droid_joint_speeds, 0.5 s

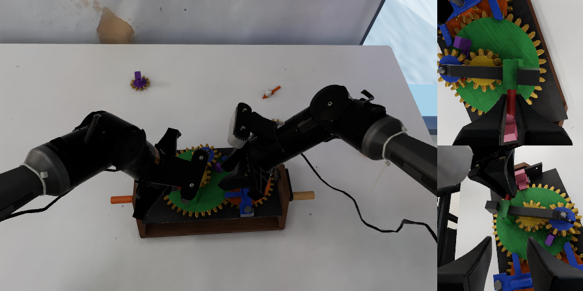R joints 25 97 -64 52 63 -79, 257 -27 166, -11 69 -72, 95 -13 -27, 39. L joints -37 89 -60 -8 50 78, 256 77 130, 16 -23 -96, -92 33 -23, 9. Camera 2 4 683, 52 -3 -85, -2 -100 2

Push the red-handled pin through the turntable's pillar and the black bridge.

[0.00, 0.00, 0.00, 0.00, 0.00, 0.00, 0.60, -0.01, 0.00, 0.00, 0.03, 0.00, -0.02, 0.78]
